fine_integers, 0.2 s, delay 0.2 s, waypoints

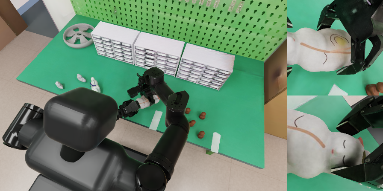R 475 -34 58, -17 -8 -98, 54 83 -17, 97. L 401 26 74, 73 -19 -66, -56 -71 -42, 59. Camera -16 -218 1040, 46 20 -87, 39 -92 0
47464,-3358,5797,-8626,-28646,1978,9662,40068,2580,7445,-24947,11284,-12247,5899

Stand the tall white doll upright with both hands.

46497,-3243,6963,-10902,-25895,524,5579,41677,4024,10807,-24269,15053,-10145,1868
